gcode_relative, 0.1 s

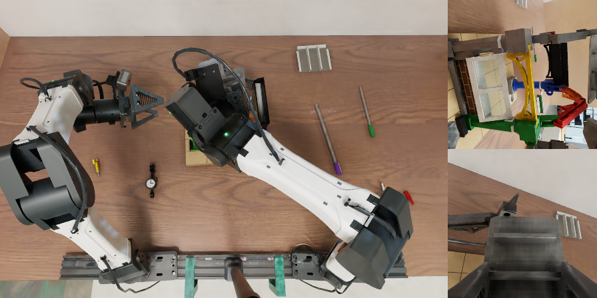R 396 16 250, 86 -20 -46, 1 -91 42, 50. L 394 206 165, 25 -91 -33, -8 -35 93, 90. Camera 62 32 784, 33 -1 -94, 0 -100 0

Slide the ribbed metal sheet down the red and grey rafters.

T1 G91 G1 X0.7 Y-1.0 Z-1.3 A-0.1 B0.4 C0.3 S8.1
T2 G91 G1 X0.0 Y0.0 Z0.0 A0.0 B0.0 C0.0 S90.0
